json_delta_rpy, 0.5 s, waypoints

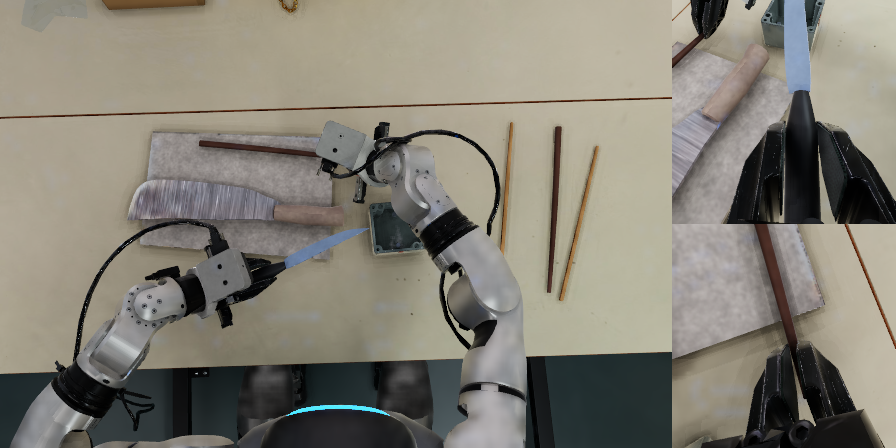R 397 -19 28, 33 43 -84, 94 -11 32, 6. L 218 97 93, 29 -76 -58, -93 -36 1, 20. Camera 148 4 850, 18 0 -98, -1 -100 0

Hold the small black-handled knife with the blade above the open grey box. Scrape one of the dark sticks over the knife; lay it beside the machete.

{"right": {"position": {"x": 1.0, "y": 1.4, "z": 2.4}, "rotation": {"roll": -0.1, "pitch": -0.3, "yaw": 0.3}, "grip": 0.25}, "left": {"position": {"x": 0.1, "y": -0.2, "z": 0.1}, "rotation": {"roll": 0.0, "pitch": -0.1, "yaw": 0.0}, "grip": 0.00}}
